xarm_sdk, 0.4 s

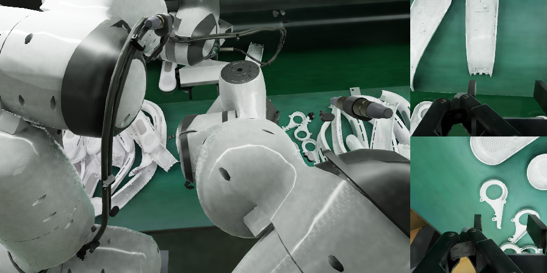R 285 -78 85, -7 -14 -99, 85 -53 2, 59. L 471 43 116, -9 -2 -100, -13 99 -1, 73. Camera -96 11 939, 47 3 -88, 2 -100 -2
right.set_servo_cartesian([284.6, -77.7, 84.6, 179.1, 9.2, 57.6])
right.set_gripper_position(567)
left.set_servo_cartesian([470.7, 42.8, 116.1, -179.4, -5.5, -172.8])
left.set_gripper_position(702)

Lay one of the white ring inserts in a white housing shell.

right.set_servo_cartesian([285.3, -73.5, 85.4, 179.7, 9.2, 56.3])
right.set_gripper_position(572)
left.set_servo_cartesian([470.6, 39.6, 120.2, -180.1, -6.0, -172.8])
left.set_gripper_position(707)
